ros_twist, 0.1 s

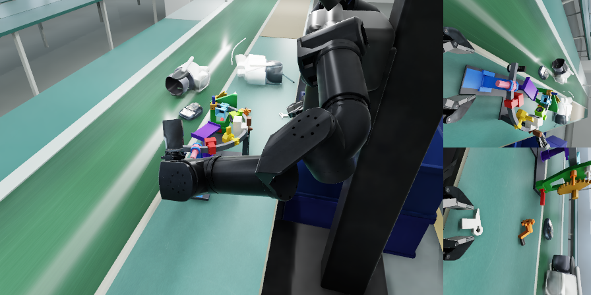R 97 -434 27, 83 24 -50, 27 -96 0, 42. L 359 301 201, 26 -79 -55, -94 -33 3, 64. Camera 52 989 788, 21 -79 -57, -97 -26 0

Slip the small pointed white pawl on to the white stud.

right_twist: {linear: {x: 0.021, y: 0.005, z: -0.016}, angular: {x: 0.00, y: 0.00, z: 0.00}}
right_gripper: {position: 0.042}
left_twist: {linear: {x: 0.000, y: 0.000, z: 0.000}, angular: {x: 0.00, y: 0.00, z: 0.00}}
left_gripper: {position: 0.064}
